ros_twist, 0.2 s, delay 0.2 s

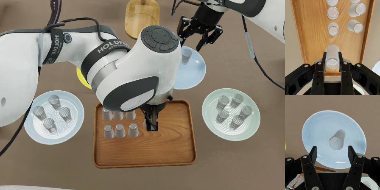R 601 -131 92, -20 28 -94, 6 -95 -30, 61. L 320 -14 109, 0 0 -100, 99 10 0, 27. Camera -16 3 850, 49 1 -87, 6 -100 2

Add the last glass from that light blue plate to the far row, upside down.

right_twist: {linear: {x: 0.000, y: 0.000, z: 0.000}, angular: {x: 0.00, y: 0.00, z: 0.00}}
right_gripper: {position: 0.061}
left_twist: {linear: {x: 0.000, y: 0.000, z: 0.000}, angular: {x: 0.00, y: 0.00, z: 0.00}}
left_gripper: {position: 0.000}
